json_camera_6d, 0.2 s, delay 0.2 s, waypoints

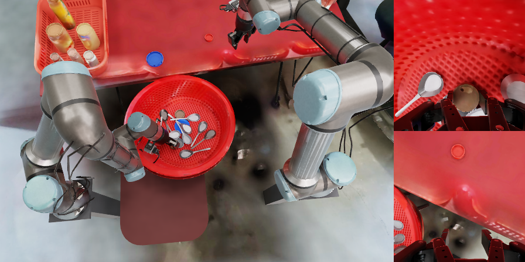R 186 -375 1146, 1 34 94, 83 -53 18, 54. L -112 63 1280, 36 32 88, -81 -35 46, 44. Camera 1116, -1 -34 -94
{"right": {"position": [0.186, -0.375, 1.146], "rotation": [-0.560, -0.778, 0.284, 0.828, -0.530, 0.182], "gripper": 0.054}, "left": {"position": [-0.112, 0.063, 1.280], "rotation": [-0.454, 0.881, -0.133, -0.815, -0.350, 0.462], "gripper": 0.044}}

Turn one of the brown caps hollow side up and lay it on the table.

{"right": {"position": [0.166, -0.390, 1.163], "rotation": [-0.381, -0.903, 0.200, 0.915, -0.339, 0.217], "gripper": 0.056}, "left": {"position": [-0.113, 0.063, 1.280], "rotation": [-0.456, 0.881, -0.129, -0.813, -0.354, 0.463], "gripper": 0.004}}
